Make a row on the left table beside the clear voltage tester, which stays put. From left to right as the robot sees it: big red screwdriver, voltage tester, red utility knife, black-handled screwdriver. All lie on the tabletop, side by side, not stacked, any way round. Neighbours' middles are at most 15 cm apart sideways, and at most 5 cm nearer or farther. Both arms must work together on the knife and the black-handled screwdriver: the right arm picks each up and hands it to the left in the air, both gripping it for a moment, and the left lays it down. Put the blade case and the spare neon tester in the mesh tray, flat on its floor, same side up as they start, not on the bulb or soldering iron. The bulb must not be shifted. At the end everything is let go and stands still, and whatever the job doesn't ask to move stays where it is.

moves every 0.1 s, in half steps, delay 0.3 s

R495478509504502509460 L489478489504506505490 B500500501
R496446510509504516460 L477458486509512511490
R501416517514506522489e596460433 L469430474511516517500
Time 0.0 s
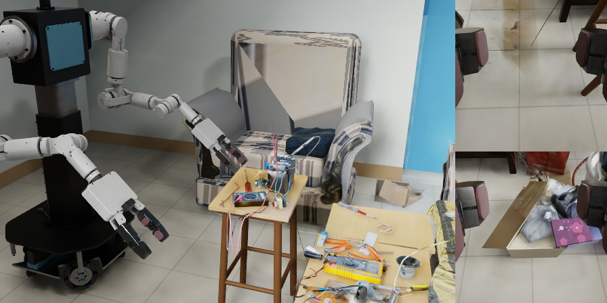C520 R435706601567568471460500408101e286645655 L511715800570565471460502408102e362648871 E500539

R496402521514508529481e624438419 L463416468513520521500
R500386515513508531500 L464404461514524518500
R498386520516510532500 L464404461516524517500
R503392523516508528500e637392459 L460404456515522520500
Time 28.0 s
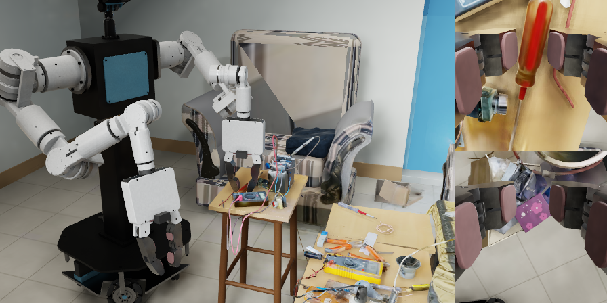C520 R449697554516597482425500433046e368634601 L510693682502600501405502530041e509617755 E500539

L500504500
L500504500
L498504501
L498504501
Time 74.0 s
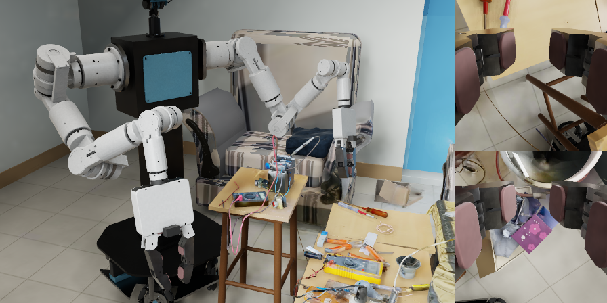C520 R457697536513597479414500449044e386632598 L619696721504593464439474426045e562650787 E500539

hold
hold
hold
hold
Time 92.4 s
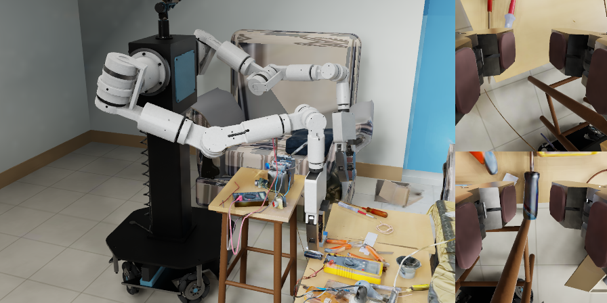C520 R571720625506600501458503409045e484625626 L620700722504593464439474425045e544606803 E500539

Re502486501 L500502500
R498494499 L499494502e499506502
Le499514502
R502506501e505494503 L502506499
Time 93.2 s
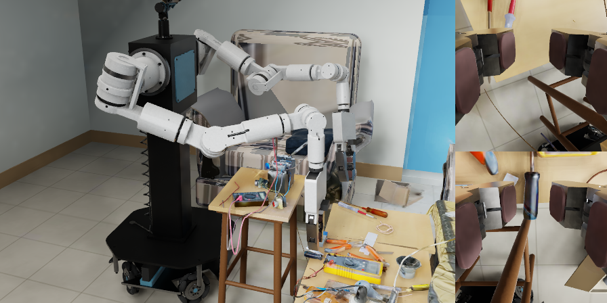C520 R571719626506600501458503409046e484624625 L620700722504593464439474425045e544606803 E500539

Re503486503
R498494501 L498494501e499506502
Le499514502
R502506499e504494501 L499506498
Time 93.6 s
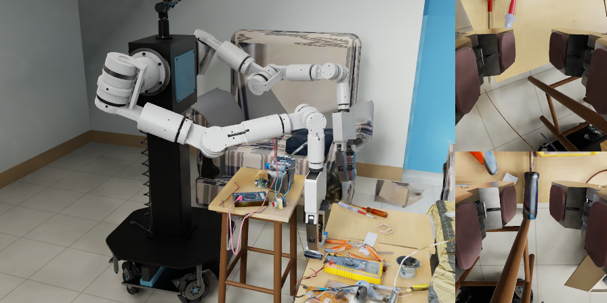C520 R571719625506600501458503409046e484624625 L620700722504593464439474425045e544606803 E500539

Re503486503
R498494501 L498496501e499504502
Le501510502
R502506499e504494501 L502504499
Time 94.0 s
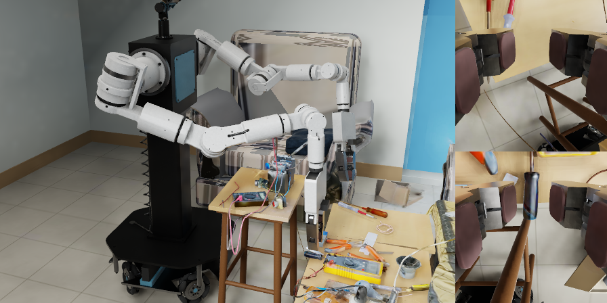C520 R571719625506600501458503409046e484624625 L619700722504593464439474425045e544606803 E500539

Re502486501
R498494501 L498494501e498506501
Le498512501
R502506499e504494501 L502506499
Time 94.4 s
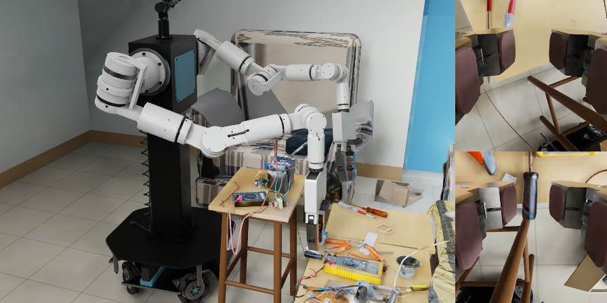C520 R571719625506600501458503409046e484624625 L619700722504593464439474425045e544606803 E500539

Re502486501
R498494501 L498494501e499504502
Le501512502
R502506499e504494501 L502506499
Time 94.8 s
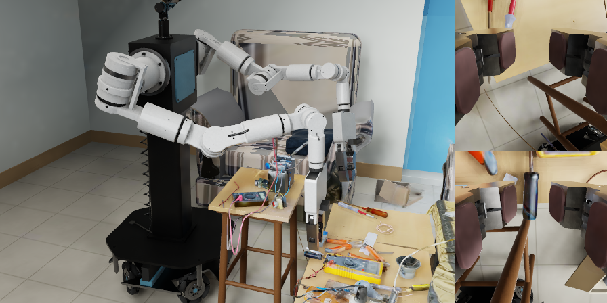C520 R571719625506600501458503409046e484624625 L619700722504593464439474425045e544606803 E500539

Re502488501
R496494499 L498494501e499506502
Le501514502
R504506501e505494503 L502506499
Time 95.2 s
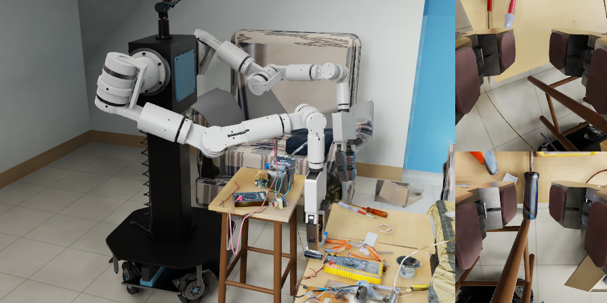C520 R571719625506600501458504409046e484624625 L619700722504593464439474425045e544606803 E500539

Re505486503
R498494501 L498494501e498504501
Le500512500
R502506499e505494503 L502506499
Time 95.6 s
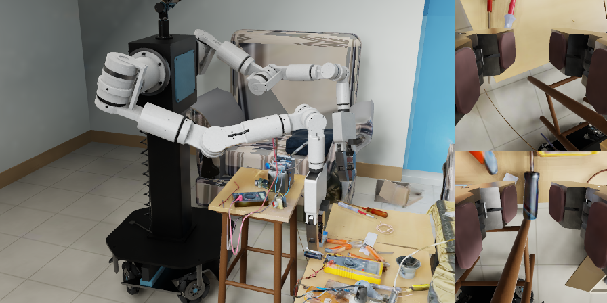C520 R571720625506600501458503409046e484624626 L619700722504593464439474425045e544606803 E500539

Re503488503
R498494501 L498494501e499506502
Le501514502
R502506499e504494501 L502506499
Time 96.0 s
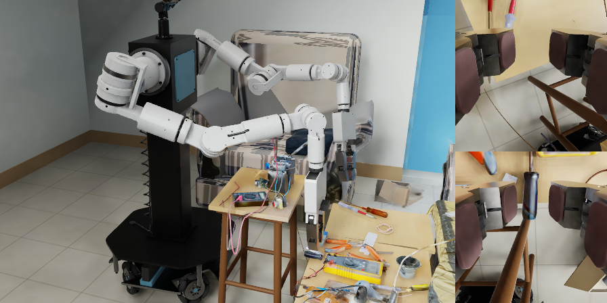C520 R571719625506600501458503409046e484624626 L620700722504593464439474425045e544606803 E500539

Re502488501
R498494501 L498494501e498506501
Le500512500
R502506499e504496501 L502506499
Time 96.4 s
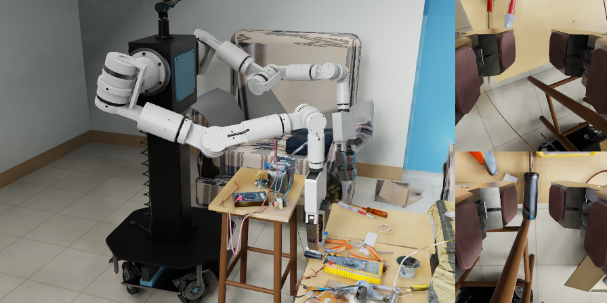C520 R571719625506600501458503409046e484624625 L619700722504593464439474425045e544606803 E500539

Re502488501
R498494501 L498494501e499504502
Le501512502
R502506499e504494501 L502506499
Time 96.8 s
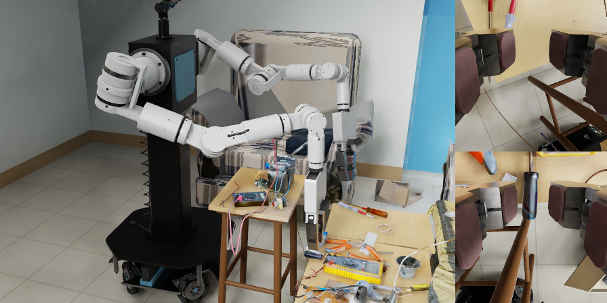C520 R571719625506600501458504409046e484624625 L620700722504593464439474425045e544606803 E500539

Re502486501
R498494501 L498494501e499506502
Le501514502
R502506499e504496501 L502506499
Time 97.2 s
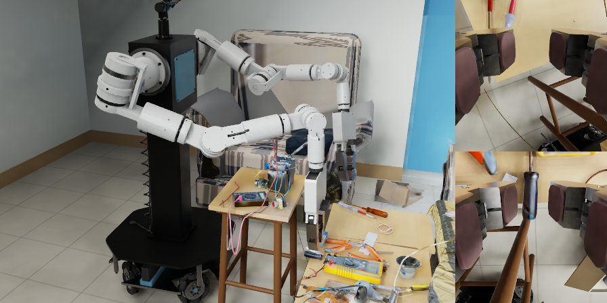C520 R571719625506600501458503409046e484624625 L620700722504593464439474425045e544606803 E500539

Re502488501
R498494501 L498494501e498504501
Le500512500
R502506499e504494501 L502506499
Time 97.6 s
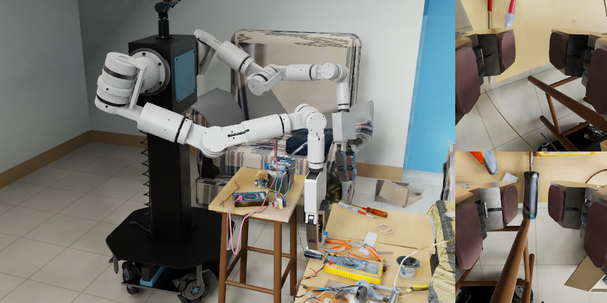C520 R571719626506600501458503409046e484624625 L619700722504593464439474425045e544606803 E500539

Re502488501
R498494499 L498494501e499506502
Le501514502
R502506501e505494503 L502506499
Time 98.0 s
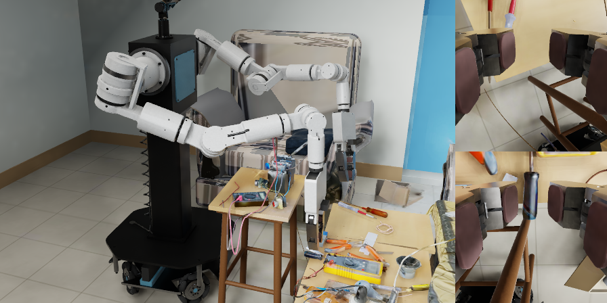C520 R571719625506600501458503409046e484624626 L620700722504593464439474425045e544606803 E500539

Re503488503
R498494501 L498494501e499506502
Le501514502
R502506499e504494501 L502506499
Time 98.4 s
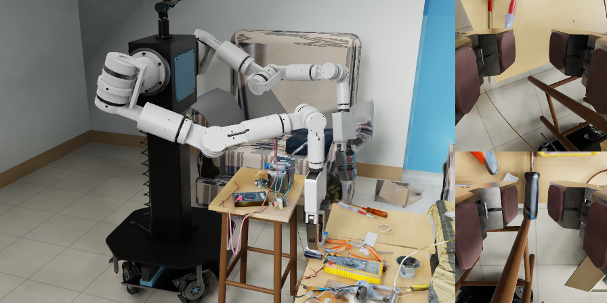C520 R571719625506600501458503409046e484624626 L619700722504593464439474425045e544606803 E500539

Re502486501
R498494499 L498494501e498506501
Le500514500
R502506501e505494503 L502506499
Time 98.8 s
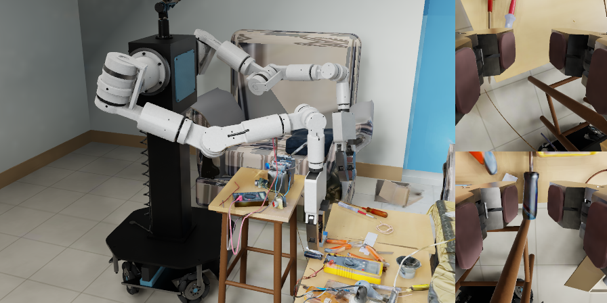C520 R571719625506600501458503409046e484624626 L620700722504593464439474425045e544606803 E500539

Re503486503
R498494501 L498492501e499506502
Le501514502
R502506499e504494501 L502506499
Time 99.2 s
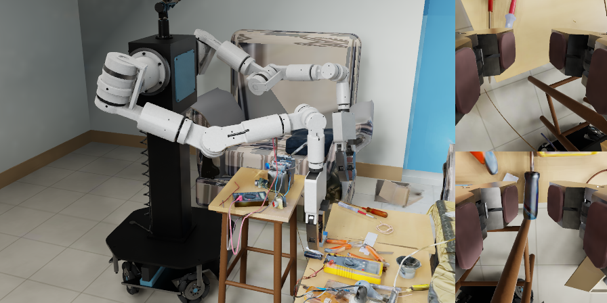C520 R571719626506600501458503409045e484624626 L620700722504593464439474425045e544606803 E500539

Re503488503
R498494499 L498494501e500504500
Le501512502
R502506499e504494501 L502506499
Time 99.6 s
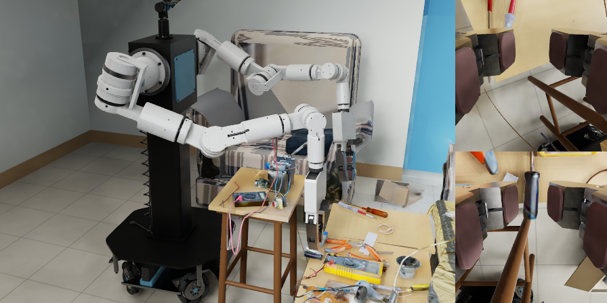C520 R571719625506600501458503409045e484624626 L619700722504593464439474425045e544606803 E500539

Re504486501
R498494501 L498494501e498506501
Le501514502
R502506499e505496503 L502508499
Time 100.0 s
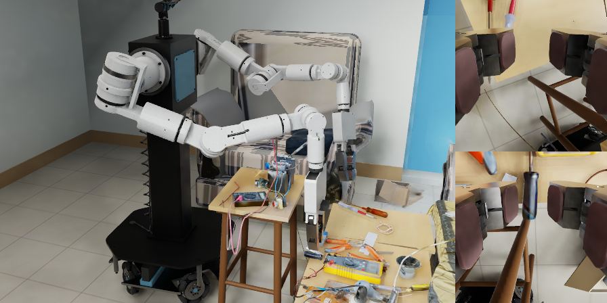C520 R571719625506600501458503409045e484624626 L620700722504593464439474425045e544606803 E500539

Re505488503
R498494501 L498494501e500506500
Le500512500
R502506499e504494501 L502506499
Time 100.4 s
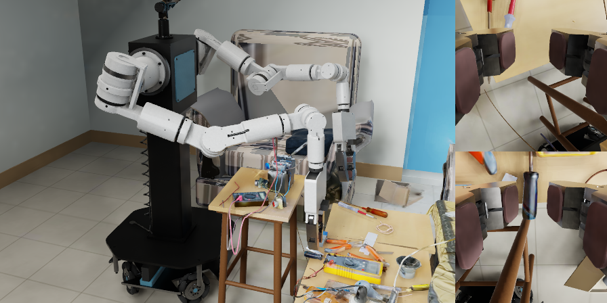C520 R571719625506600501458503409044e484624626 L619700722504593464439474425045e544606803 E500539

Re504486501
R498494499 L498494501e500504500
Le500512500
R502506501e505494503 L502506499
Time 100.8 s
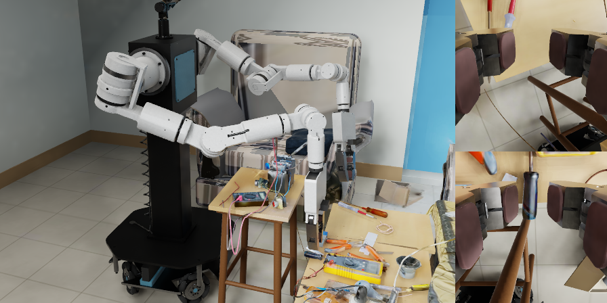C520 R571719625506600501458503409043e484624626 L619700722504593464439474425045e544606803 E500539

Re505486503
R498494501 L498494501e501504502
Le501512502
R502506501e504496501 L502506499
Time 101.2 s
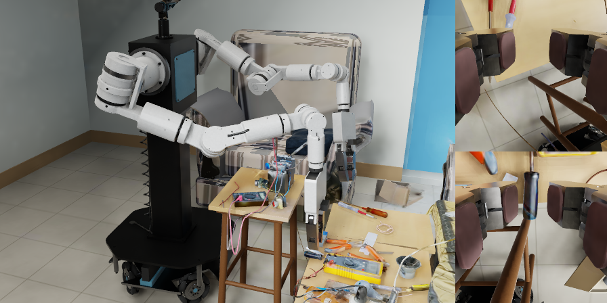C520 R571719625506600501458503409043e484624626 L620700722504593464439474425045e544606803 E500539

Re502488501
R498494499 L498494501e501504502
Le501510502
R502506501e505494503 L502504499
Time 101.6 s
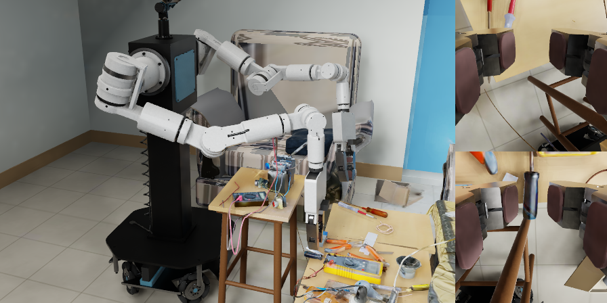C520 R571719626506600501458503409042e484624626 L619700722504593464439474425045e544606803 E500539

Re503486503
R498494499 L498494501e498504501
Le500512500
R502506501e505494503 L502506499
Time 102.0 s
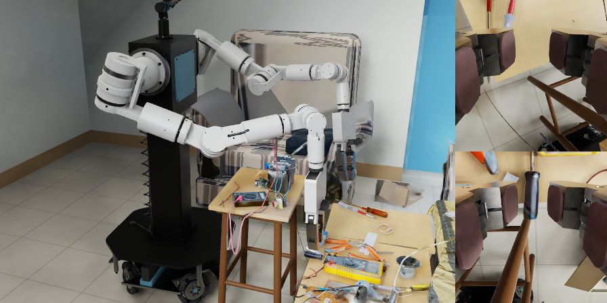C520 R571719626506600501458503409042e484624626 L619700722504593464439474425045e544606803 E500539

Re503486503
R498494499 L498494501e500504500
Le500512500
R502506499e505494503 L502506499
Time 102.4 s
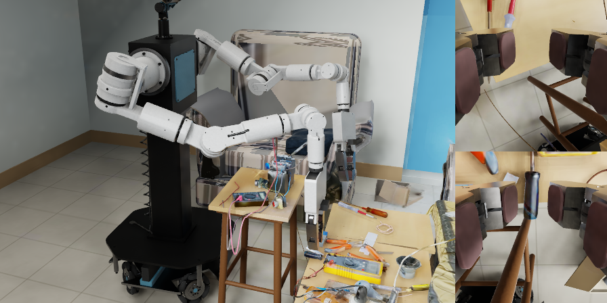C520 R571719626506600501458504409042e484624626 L619700722504593464439474425045e544606803 E500539

Re503488503
R498494501 L498494501e501506502
R500498500501500502505 Le501514502
R502506499e504496501 L502508499
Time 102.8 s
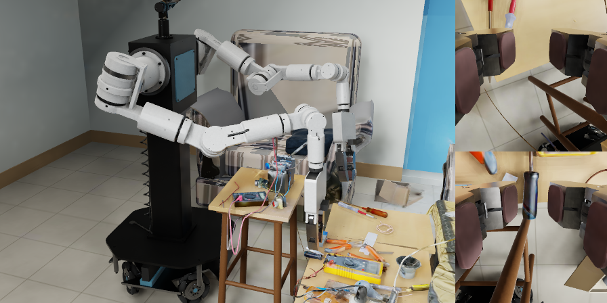C520 R571719625506600501458503409041e484624626 L620700723504593464439474425045e544606803 E500539

hold
hold
hold
hold
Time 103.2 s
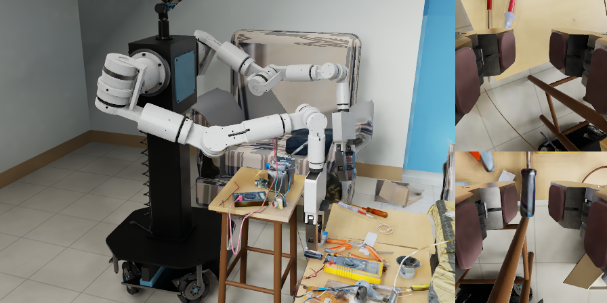C520 R570720625504600501458503409041e484624625 L619701722504593464439474425045e544607803 E500539

hold
hold
hold
hold
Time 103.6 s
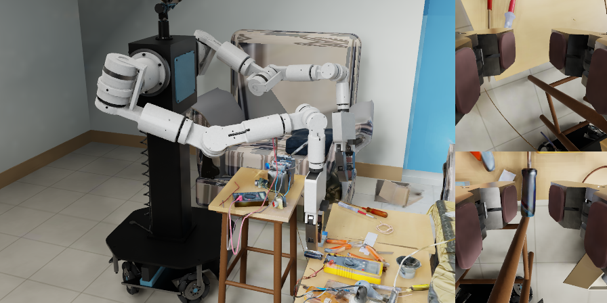C520 R570720625504600501458503409041e484624625 L619701722504593464439474425045e544607803 E500539

hold
hold
hold
hold
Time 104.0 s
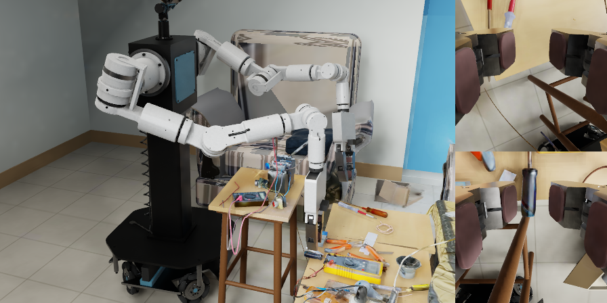C520 R570720625504600501458503409041e484624625 L619701722504593464439474425045e544607803 E500539

hold
hold
hold
hold
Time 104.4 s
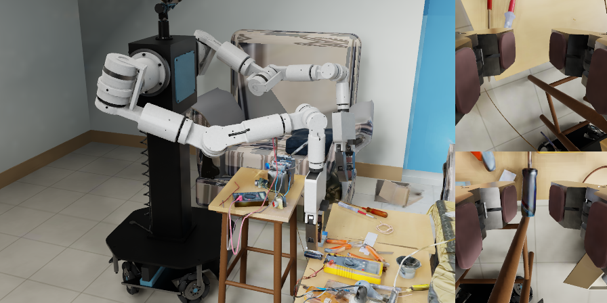C520 R570720625504600501458503409041e484624625 L619701722504593464439474425045e544607803 E500539

hold
hold
hold
hold
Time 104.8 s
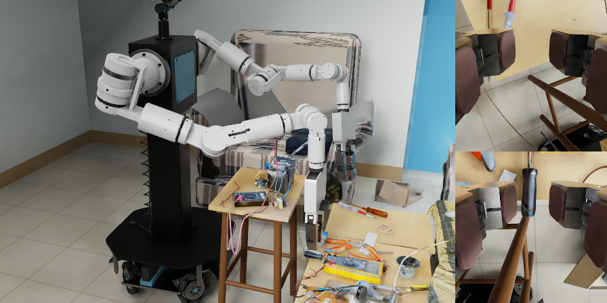C520 R570720625504600501458503409041e484624625 L619701722504593464439474425045e544607803 E500539

hold
hold
hold
hold
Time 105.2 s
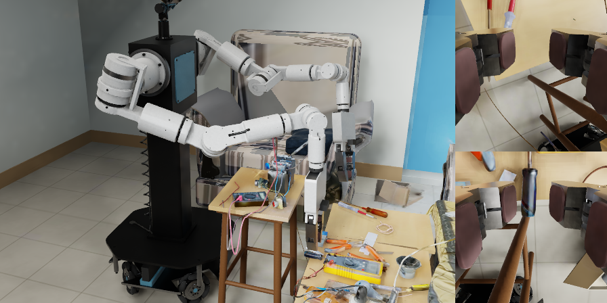C520 R570720625504600501458503409041e484624625 L619701722504593464439474425045e544607803 E500539

hold
hold
hold
hold
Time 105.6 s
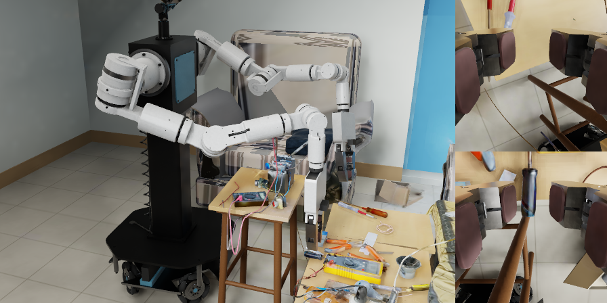C520 R570720625504600501458503409041e484624625 L619701722504593464439474425045e544607803 E500539

hold
hold
hold
hold
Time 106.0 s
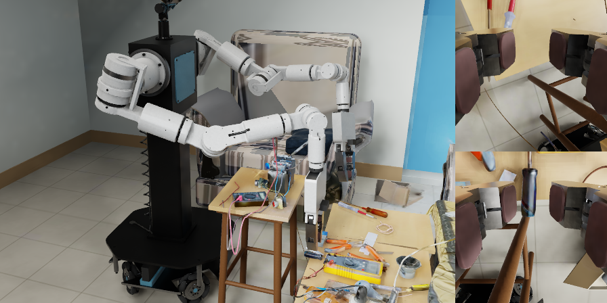C520 R570720625504600501458503409042e484624625 L619701722504593464439474425045e544607803 E500539

hold
hold
hold
hold
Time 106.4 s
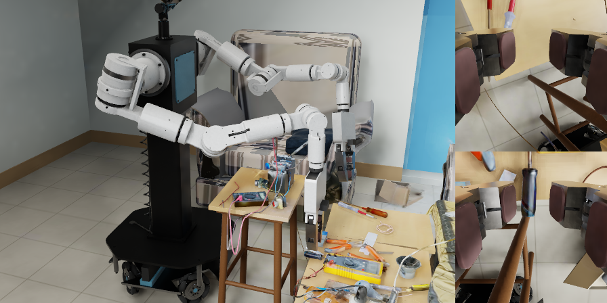C520 R570720625504600501458503409042e484624625 L619701722504593464439474425045e544607803 E500539

hold
hold
hold
hold
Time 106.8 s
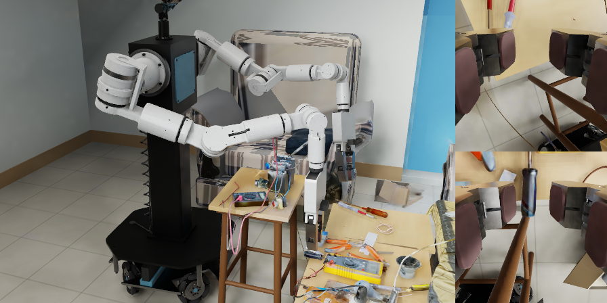C520 R570720625504600501458503409042e484624625 L619701722504593464439474425045e544607803 E500539

hold
hold
hold
hold
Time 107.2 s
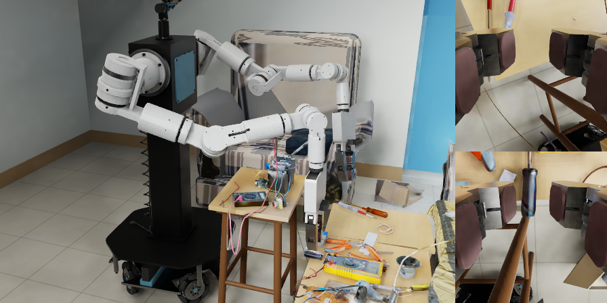C520 R570720625504600501458503409043e484624625 L619701722504593464439474425045e544607803 E500539

hold
hold
hold
hold
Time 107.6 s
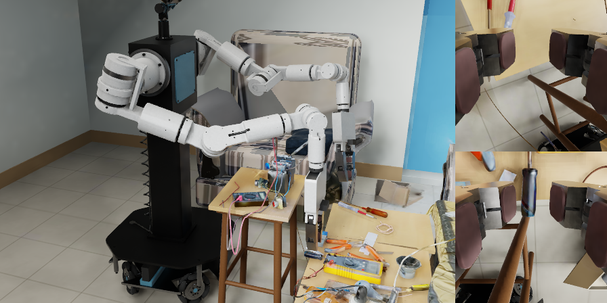C520 R570720625504600501458503409044e484624625 L619701722504593464439474425045e544607803 E500539

hold
hold
hold
hold
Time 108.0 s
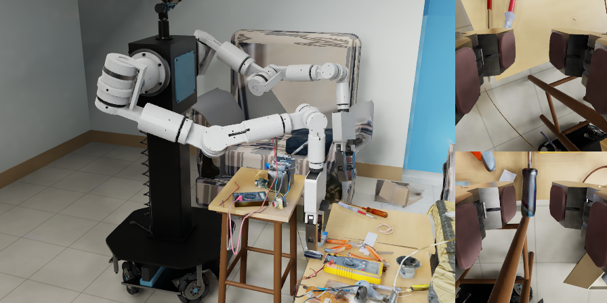C520 R570720625504600501458503409044e484624625 L619701722504593464439474425045e544607803 E500539

hold
hold
hold
hold
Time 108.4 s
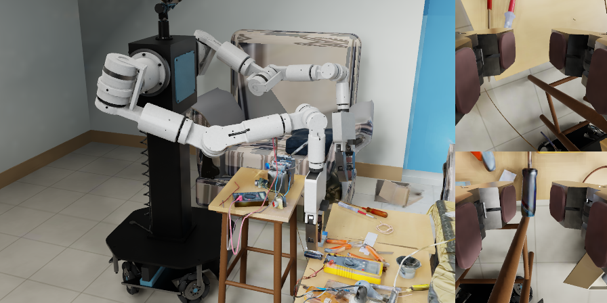C520 R570720625504600501458503409044e484624625 L619701722504593464439474425045e544607803 E500539

hold
hold
hold
hold
